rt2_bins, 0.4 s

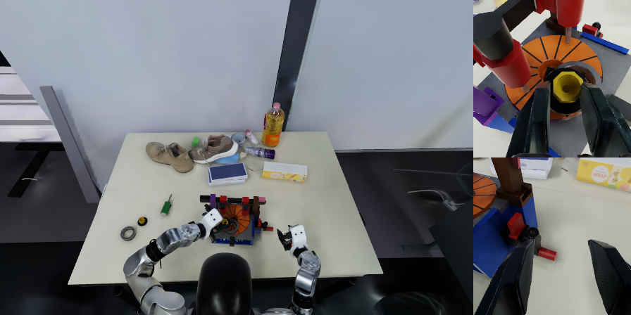R 323 -195 125, 84 40 -36, 43 -90 -2, 42. L 321 31 151, 58 -65 -50, -78 -62 -10, 22. Camera -84 -17 987, 66 2 -75, 7 -100 3

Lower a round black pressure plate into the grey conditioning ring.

0 128 128 128 128 128 128 126 131 120 126 128 128 128 255
